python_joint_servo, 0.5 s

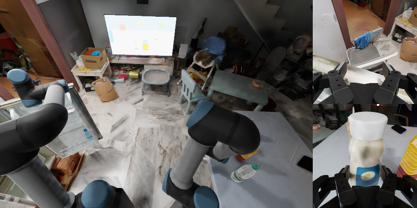R joints -208 -70 142 -214 -130 27, 409 -494 880, 23 -85 -47, -97 -26 0, 57. L joints -145 -66 82 -153 -79 -11, 545 856 1079, 48 57 -67, 77 -64 1, 68. Camera -115 -9 1678, 69 2 -72, 5 -100 3
right.servo_j([-3.628, -1.224, 2.482, -3.732, -2.273, 0.470])
right.gripper.move(0.057)
left.servo_j([-2.534, -1.154, 1.437, -2.676, -1.374, -0.185])
left.gripper.move(0.068)

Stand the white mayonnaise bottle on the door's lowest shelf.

right.gripper.move(0.018)
left.servo_j([-2.554, -1.314, 1.679, -2.721, -1.411, -0.156])
